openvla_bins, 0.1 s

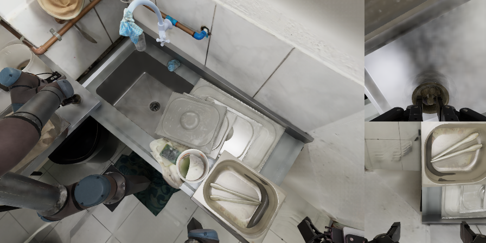R 374 294 505, 31 -11 95, -79 -58 19, 88. L -585 -126 1012, 28 15 95, -42 -87 26, 23. Camera 998, 0 -29 -96

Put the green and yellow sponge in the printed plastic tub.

128 128 128 128 128 128 255 130 126 121 128 128 128 183
